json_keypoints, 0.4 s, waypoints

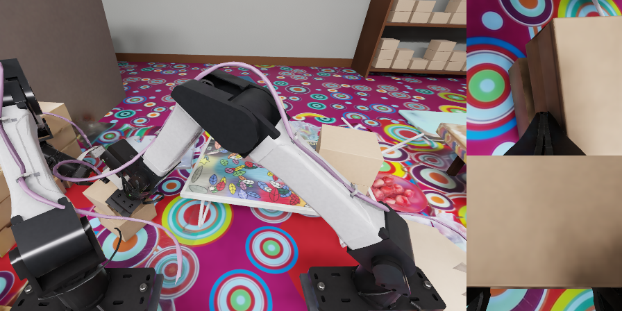R 295 284 145, 47 48 -74, 84 -51 20, 72. L 366 396 134, 17 -66 -74, -64 -64 42, 0. Camera -183 11 623, 82 -3 -57, -2 -100 2
{"right": {"points": [238.7, 225.9, 233.3, 256.3, 307.2, 135.3, 333.5, 260.7, 153.8]}, "left": {"points": [345.8, 474.8, 222.2, 359.9, 389.7, 138.1, 372.6, 402.5, 129.6]}}

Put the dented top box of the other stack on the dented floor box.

{"right": {"points": [238.2, 234.5, 214.2, 262.2, 320.9, 122.0, 337.9, 271.4, 141.8]}, "left": {"points": [336.3, 468.6, 193.8, 343.8, 379.6, 113.1, 356.1, 391.8, 103.1]}}
